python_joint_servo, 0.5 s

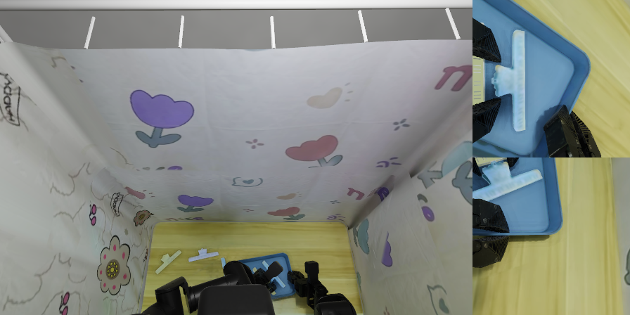R joints 28 -24 3 -101 -27 34 9, 275 -257 23, 51 28 -82, 17 -96 -22, 2. L joints -25 4 -77 -75 49 48 30, 253 -151 14, 26 -33 -91, -78 -63 0, 50. Camera 76 -12 1446, 50 1 -87, 0 -100 -1
right.servo_j([0.480, -0.416, 0.051, -1.755, -0.468, 0.586, 0.163])
right.gripper.move(0.002)
left.servo_j([-0.437, 0.072, -1.345, -1.315, 0.851, 0.831, 0.526])
left.gripper.move(0.050)

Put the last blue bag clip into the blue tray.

right.gripper.move(0.000)
left.servo_j([-0.433, 0.138, -1.322, -1.470, 0.910, 0.906, 0.598])
left.gripper.move(0.051)
